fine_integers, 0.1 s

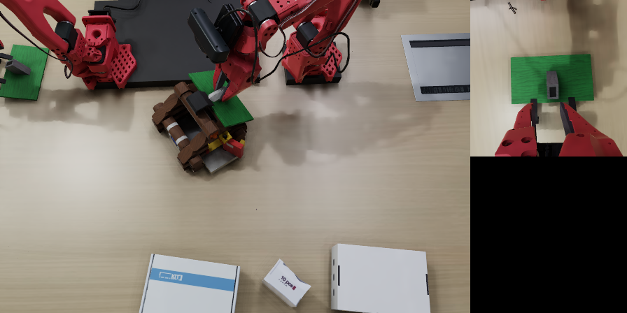R -31 -378 60, 4 27 -96, 99 -12 1, 28. L 74 21 82, 19 -36 -91, 86 51 -2, 15. Camera 408 37 641, -36 1 -93, 4 100 -1
-3065,-37850,6035,-22033,-19640,-3132,2841,7416,2052,8195,13680,24098,-3219,1530

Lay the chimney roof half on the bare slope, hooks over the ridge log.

-3044,-37856,6036,-22023,-19652,-3135,2859,7773,1843,8385,13646,24127,-3197,0
